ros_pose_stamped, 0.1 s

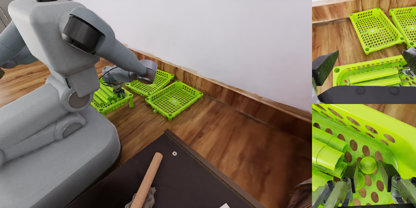R 322 127 80, 28 11 -95, 38 -93 0, 36. L 304 325 381, 79 -23 -57, -28 -96 -1, 101. Camera -249 -723 866, 58 49 -66, 64 -77 0
right_pose: {position: {x: 0.3215, y: 0.1270, z: 0.0796}, orientation: {x: -0.970, y: -0.190, z: -0.151, w: 0.029}}
right_gripper: {position: 0.0359}
left_pose: {position: {x: 0.3036, y: 0.3252, z: 0.3808}, orientation: {x: 0.876, y: -0.126, z: 0.462, w: 0.063}}
left_gripper: {position: 0.1014}

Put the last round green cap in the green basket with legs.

right_pose: {position: {x: 0.3197, y: 0.1255, z: 0.0998}, orientation: {x: -0.970, y: -0.189, z: -0.151, w: 0.028}}
right_gripper: {position: 0.0355}
